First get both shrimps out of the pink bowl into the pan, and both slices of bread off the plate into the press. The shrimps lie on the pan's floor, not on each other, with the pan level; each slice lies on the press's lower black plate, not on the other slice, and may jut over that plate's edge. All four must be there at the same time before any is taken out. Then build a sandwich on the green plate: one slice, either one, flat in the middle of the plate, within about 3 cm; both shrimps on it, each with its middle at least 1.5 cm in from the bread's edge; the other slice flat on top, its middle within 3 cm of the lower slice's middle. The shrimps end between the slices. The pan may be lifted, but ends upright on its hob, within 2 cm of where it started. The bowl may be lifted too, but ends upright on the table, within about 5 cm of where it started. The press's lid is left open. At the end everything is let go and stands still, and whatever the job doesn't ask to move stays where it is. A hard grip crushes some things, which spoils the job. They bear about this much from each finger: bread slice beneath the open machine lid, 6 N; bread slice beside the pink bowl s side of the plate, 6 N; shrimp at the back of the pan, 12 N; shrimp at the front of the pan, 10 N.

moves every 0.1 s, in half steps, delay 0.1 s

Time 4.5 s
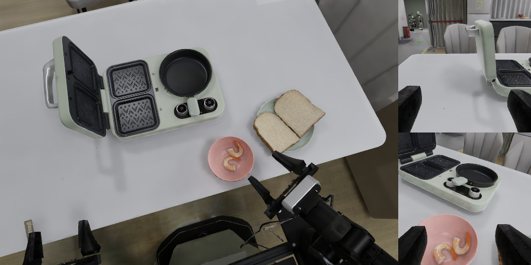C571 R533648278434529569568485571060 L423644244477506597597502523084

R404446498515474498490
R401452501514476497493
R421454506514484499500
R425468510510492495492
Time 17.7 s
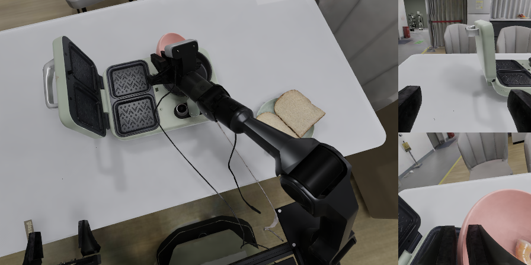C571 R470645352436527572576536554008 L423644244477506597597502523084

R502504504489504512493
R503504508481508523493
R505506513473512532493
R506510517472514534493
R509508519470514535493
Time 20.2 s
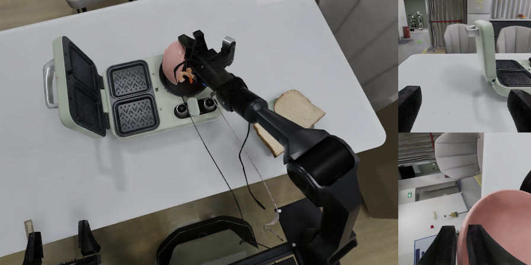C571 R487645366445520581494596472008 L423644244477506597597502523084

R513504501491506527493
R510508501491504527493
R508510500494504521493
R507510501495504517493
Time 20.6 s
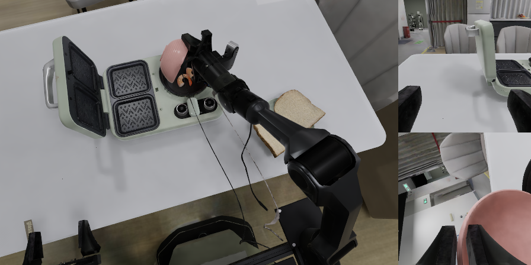C571 R489644366445515582477592468008 L423644244477506597597502523084

R506514500499502507493
R506516500
R506516500
R504516501
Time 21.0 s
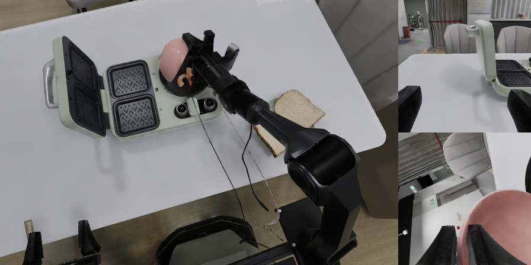C571 R489644366445514582474591468008 L423644244477506597597502523084

R504512501
R503506500
R501502501
hold
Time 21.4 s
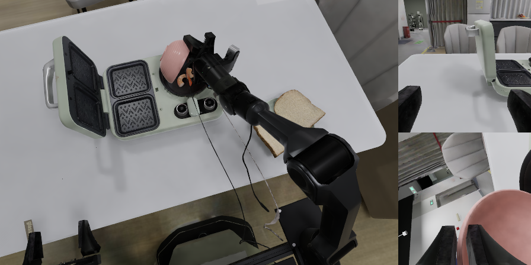C571 R489645366445514583474591467008 L423644244477506597597502523084

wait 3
R496482499505498486493
R493464496512494470493
R487454493517492458493
R481444491520490455493
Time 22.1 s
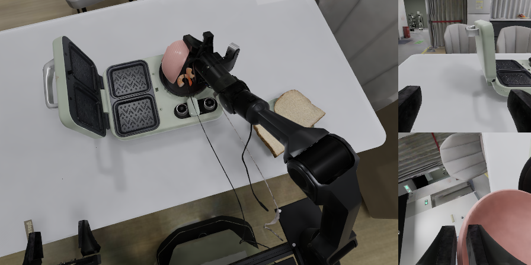C571 R489645366446517582483594469008 L423644244477506597597502523084

R474446487522486455493
R468456484522486455493
R462464479522484455493
R458468477522482455493
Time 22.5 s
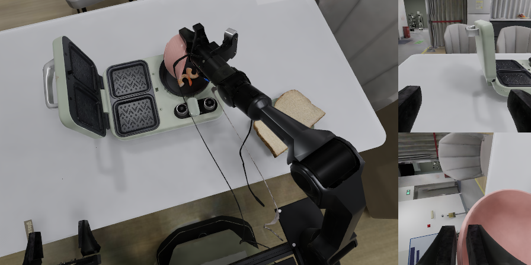C571 R487640366445521581508598480008 L423644244477506597597502523084

R459466476524482457493
R461466477525482458493
R461466466525482458493
R460466455527480459493
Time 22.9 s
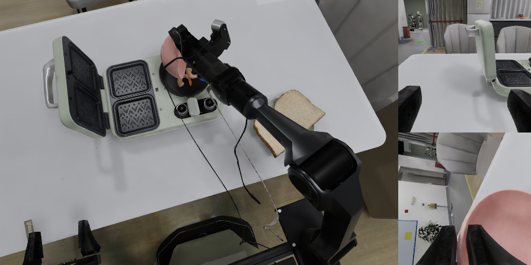C571 R481637364442525578532595493008 L423644244477506597597502523084

R462464435528478461493
R465460421528478464493
R470466409530476465493
R474474405528476466493
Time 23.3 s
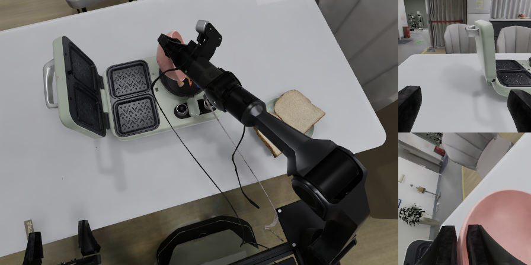C571 R476633355438526574551585513008 L423644244477506597597502523084

R482482428519482477493
R485482428520482478493
R487484420523482475493
R489488435521486481493
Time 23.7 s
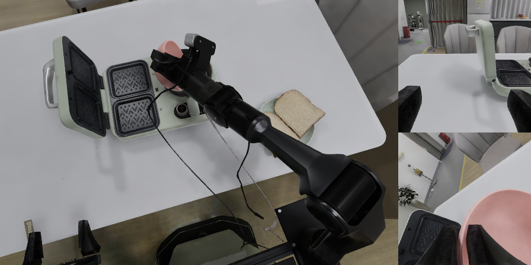C571 R473630342434527570561574528008 L423644244477506597597502523084

R489492430522484479493
R491498421523482475493
R495502438519484479493
R497506432519484477493
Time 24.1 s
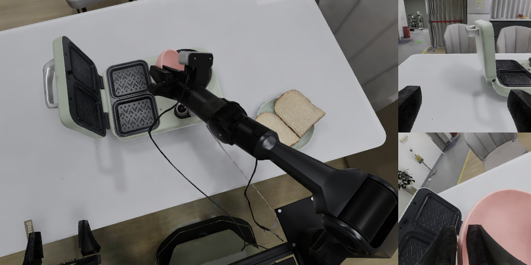C571 R473629331431527567566562543008 L423644244477506597597502523084

R501514425522482474493
R502514439519486477493
R503522435517484475493
R509532429517484472493
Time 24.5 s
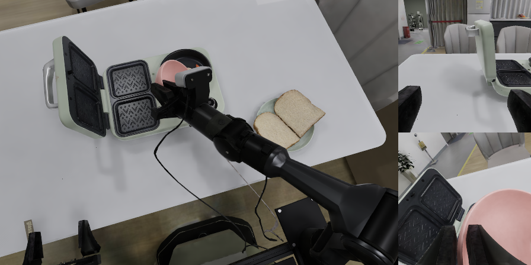C571 R474630321429528564569548554008 L423644244477506597597502523084

R506530440513486477493
R511538442516486474493
R516548439516486471493
R514546444513486474493
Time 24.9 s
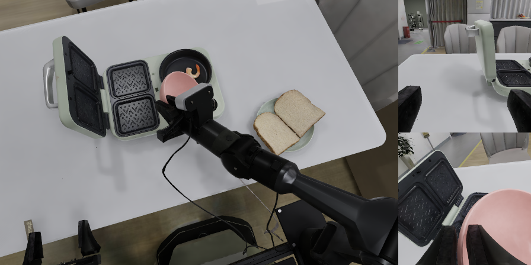C571 R477633312428531562569534564008 L423644244477506597597502523083

R518554443510486471493
R522562441510486468493
R522564447510488468493
R526570448509488467493
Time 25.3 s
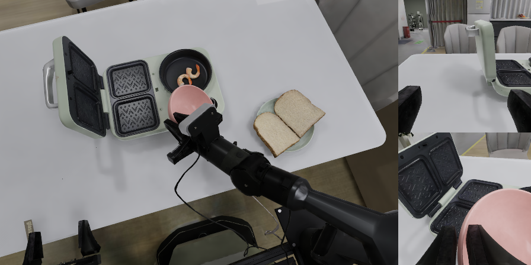C571 R482639303429536560569518571008 L423644244477506597597502523083

R529576448507488466493
R529578448504488466493
R532584448503488465493
R535588448501486463493
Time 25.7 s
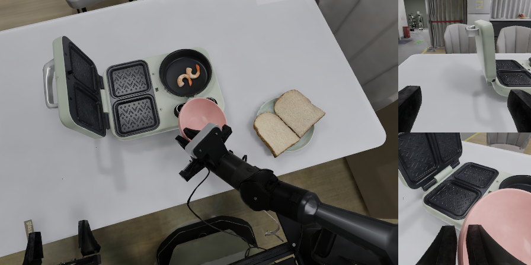C571 R489647296432543560567503574008 L423644244477506597597503523083

R538592448500486462493
R539594446496486461493
R541598448493486461493
R539596449492486462493
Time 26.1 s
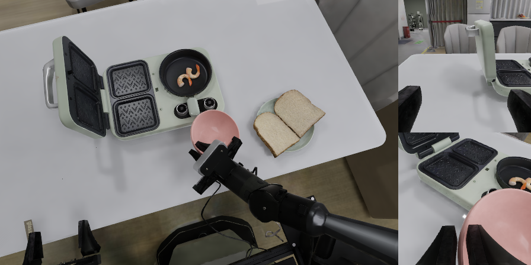C571 R497656290438552559564489576008 L423644244477506597597503523083

R525580455492486471493
R521574457492486473493
R517570458491488475493
R517568458488488475493
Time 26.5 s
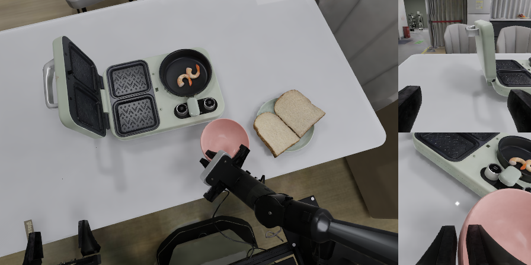C571 R503663286444558559561481577008 L423644244477506597597503523083

R514564461488488478493
R510560463488488481493
R506556462487486482493
R503554462488486483493
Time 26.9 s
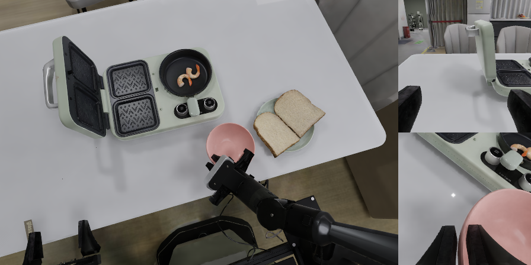C571 R507667285448562559560477577008 L423644244477506597597503523083

R503554462487486485493
R501554463487486485493
R501554463487486485493
R499550463487486485493
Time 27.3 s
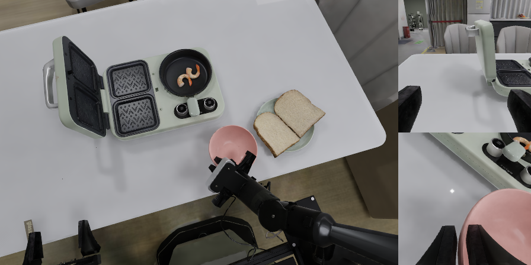C571 R509669284450564558558475577008 L423644244477506597597503523083

R496546466487488488493
R495542468487488488493
R493542469487488491493
R492542468487486491493
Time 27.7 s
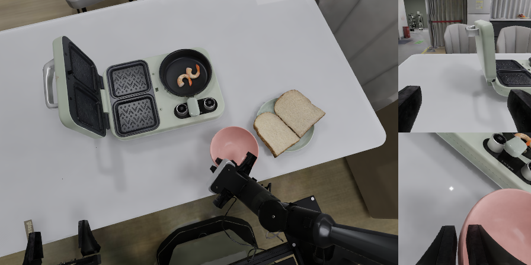C571 R510670283451565558558474577008 L423644244477506597597503523083

R490540469487486491493
R490538469488488492493
R492530476490490493493
R497518486493494496493
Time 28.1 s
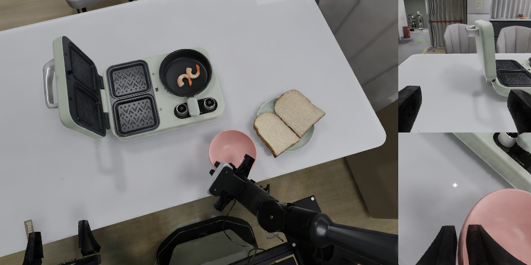C571 R509674280451568554554475580008 L423644244477506597597503523083

R498508493
hold
hold
hold
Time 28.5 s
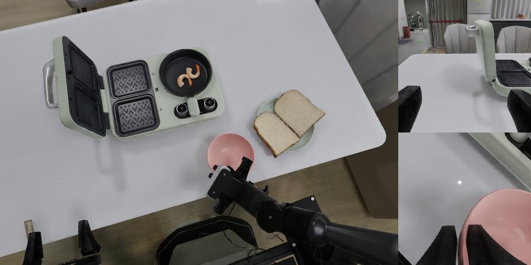C571 R509675279450570551552477582008 L423644244477506597597503523083

R501510501
R500518500
R499522501
R500512503
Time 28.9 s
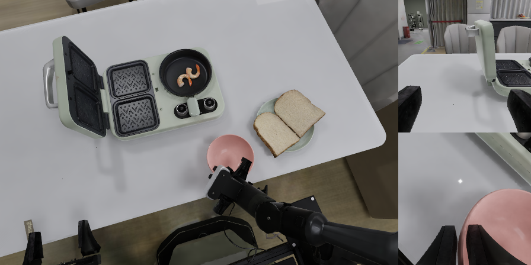C571 R509677278451571550551477583008 L423644244477506597597503523083

R500508506
R500508508
R502510510506504503493
R503504511506504503493
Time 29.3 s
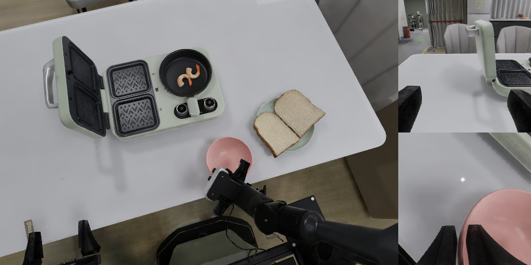C571 R509681277451572549550478584008 L423644244477506597597503523083

R502500513506504503493
R500500511506504503493
R502500510506504503514
R505498510503506503500
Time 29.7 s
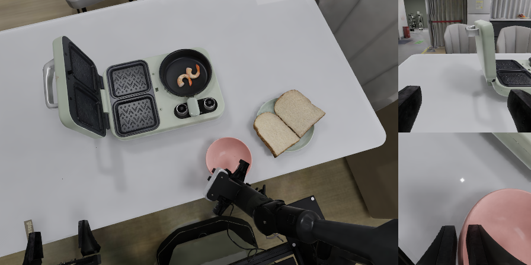C571 R508682278450572549550477584009 L423644244477506597597503523083

R505498510503506503523
R503496511504504501514
R503494508503504503506
R503494508506504503500
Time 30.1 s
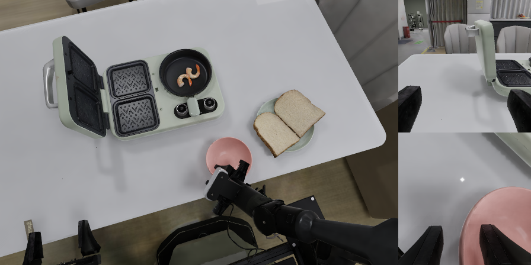C571 R508682277451572549550478584033 L423644244477506597597503523083

R503494508503504503500
R502494507
R499496504
R500496503
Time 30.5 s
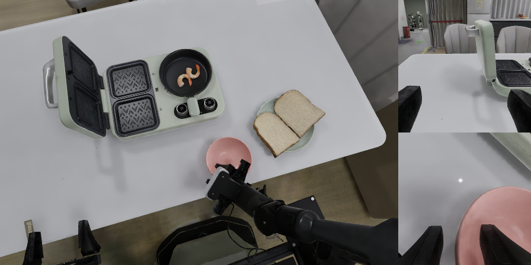C571 R509682278451571551552477582033 L423644244477506597597503523083

R500496503
R500496503
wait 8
R500474489 L519488509490512507500
R499446477 L536474517481522515500
R495428482504498504500 L550462525475532521500
R491424489505496507500 L553454528475534524500
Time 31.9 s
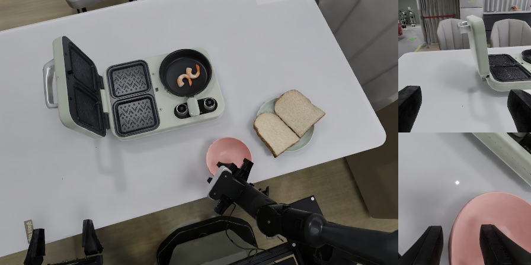C571 R510676278451569553554476581033 L426643246484512598599508515083

R488426513509496511500 L552458526477532525500
R487430534515498514500 L548462525480530525500
R487444534513498512500 L538470521484522520500
R495452544513498512500 L536474520486520517493
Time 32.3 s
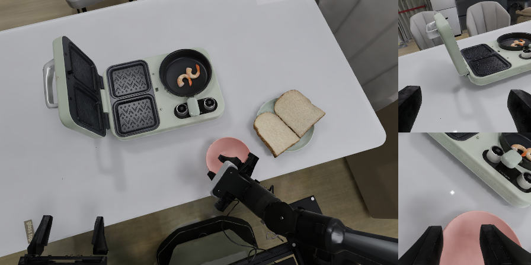C571 R510663283448561560558473577033 L435637250501524597597523493083

R499454551510498512500 L536474520488520516493
R501456555509500514500 L538472521489520517500
R510462553506502511500 L538470521489520517500
R523468554505504507500 L538472521491520519500
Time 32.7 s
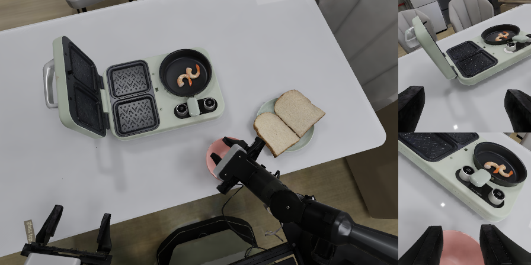C571 R512656293447554566563472573033 L440634253509531595594529482077

R532470557503508506500 L538472521491520519500
R542474555502510504500 L538474521491520519500
R550478552500514503500 L539474523491520519500
R554482550499516501500 L539474523491520519500
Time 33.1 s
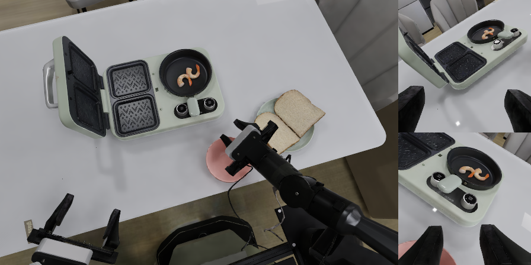C571 R519652303451550571569472567033 L447631257517538591587537469077

R537486534497510500500 L528478517495514514500
R541486532497512500500 L532478519495514514500
R552486535497514500500 L539478520495516514500
R564484540497518500500 L545474525494520519500
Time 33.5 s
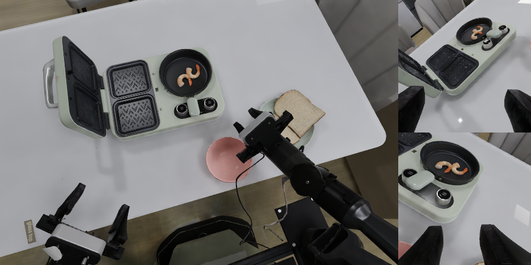C571 R530650311459551576575471559033 L453628260522545587579544457077

R546486529497514503500 L533476520496514513500
R549486526497514503500 L537478518496516516491
R558486526496516504500 L546480521495516514491
R568484530496518502500 L550476525496520519500
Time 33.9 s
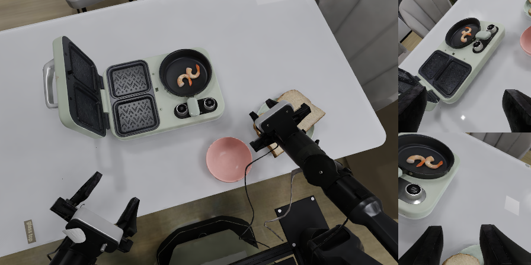C571 R539648316467551579580471552033 L459627264525550583571548449071

R548486522497512503500 L536478520499514516500
R552486518496514502500 L540478518498516517500
R561486516494516503500 L549480521498516517500
R574484517494520503500 L556478525498520520500
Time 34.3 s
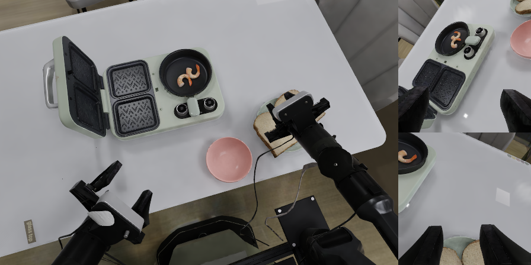C571 R552646320476553582585471543033 L469625269529556578559553439068

R554488512496516504500 L540480518499516516500
R555490508496518504500 L544480517501516517500
R564490505496520504500 L556482519501518517500
R577488506493524505500 L566482523501520520500
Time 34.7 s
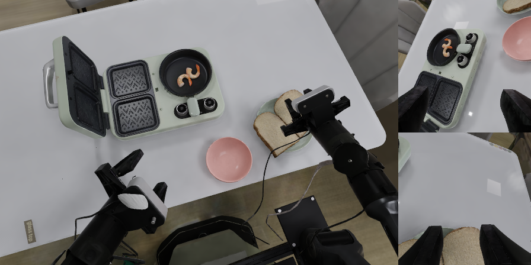C571 R562645321485554583589471535033 L476625273531560574548557433068

R555490505496518504500 L546480515503514514500
R557492501495520506500 L547482514505514515493
R566492496495524506500 L556482516503516517493
R578492493493528505500 L567484522504520520500
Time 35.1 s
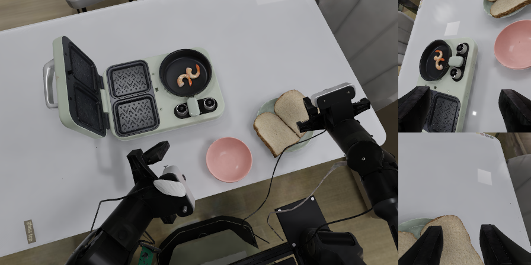C571 R575645321496557582593472524033 L489627278532565569533561428062

R555492497496520504500 L546480512503514514500
R552494494495522506500 L546482510506514514500
R556496489495524506500 L553482511506514514500
R569496485495530506500 L564484513506516517500
